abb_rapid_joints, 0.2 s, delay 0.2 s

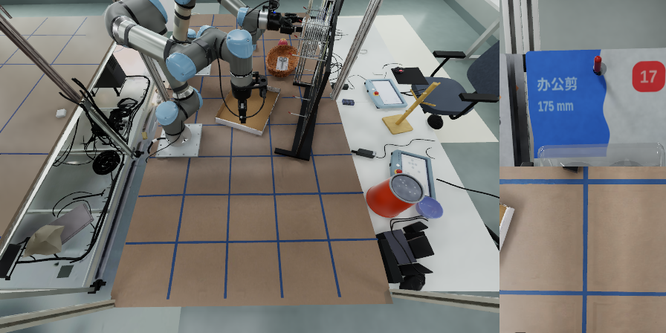R joints 53 -103 99 -87 -89 -37, 402 -504 357, 0 0 -100, 1 -100 0, 88. L joints -116 -117 -91 27 101 -1, 694 -48 484, 97 -25 -1, -25 -97 0, 82. Camera 433 -1113 997, -1 48 -87, 100 -1 -1
T_ROB_R: MoveAbsJ [52.8,-102.5,99.2,-86.9,-88.7,-37.4], vmax, fine, tool0;
T_ROB_R: g_MoveTo 87.8;
T_ROB_L: MoveAbsJ [-115.9,-116.6,-90.7,26.7,101.3,-0.7], vmax, fine, tool0;
T_ROB_L: g_MoveTo 81.8;

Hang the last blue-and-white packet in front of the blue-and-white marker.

T_ROB_L: MoveAbsJ [-115.4,-117.1,-90.1,26.6,100.0,-0.6], vmax, fine, tool0;
T_ROB_L: g_MoveTo 41.7;
